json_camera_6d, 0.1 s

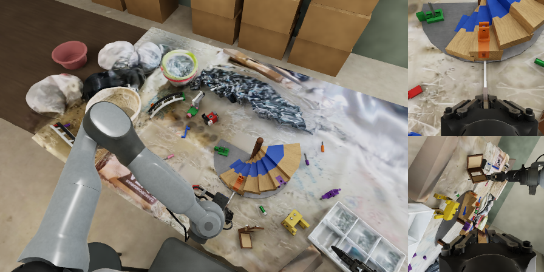R 386 332 714, -63 -50 60, -52 -30 -80, 16. L 80 271 916, 26 14 96, 84 45 -29, 9. Camera 949, 0 -53 -85
{"right": {"position": [0.386, 0.332, 0.714], "rotation": [-0.579, 0.812, 0.071, -0.520, -0.300, -0.800], "gripper": 0.016}, "left": {"position": [0.080, 0.271, 0.916], "rotation": [0.473, -0.881, -0.003, 0.842, 0.453, -0.293], "gripper": 0.009}}

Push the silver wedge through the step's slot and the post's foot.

{"right": {"position": [0.386, 0.332, 0.714], "rotation": [-0.579, 0.812, 0.071, -0.520, -0.300, -0.800], "gripper": 0.017}, "left": {"position": [0.080, 0.271, 0.920], "rotation": [0.470, -0.881, 0.045, 0.846, 0.435, -0.309], "gripper": 0.000}}
